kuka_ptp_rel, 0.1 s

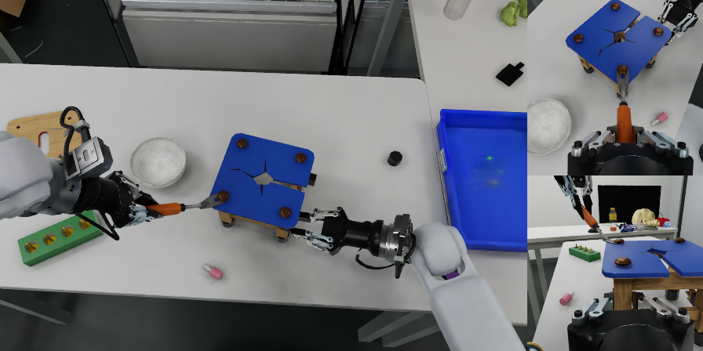R joints -46 56 3 86 23 -6 -59, 476 -5 86, 19 95 -24, 98 -20 0, 24. L joints 91 45 -38 -112 -87 21 29, 445 224 183, 21 -38 -90, -88 -47 -1, 21. Camera 167 14 896, 45 3 -89, 7 -100 0

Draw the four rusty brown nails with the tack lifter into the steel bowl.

R: GRIP(0.0)
L: PTP_REL {A1 0.63, A2 -0.26, A3 -0.50, A4 0.10, A5 -0.39, A6 -0.36, A7 -0.43}
L: GRIP(0.0)
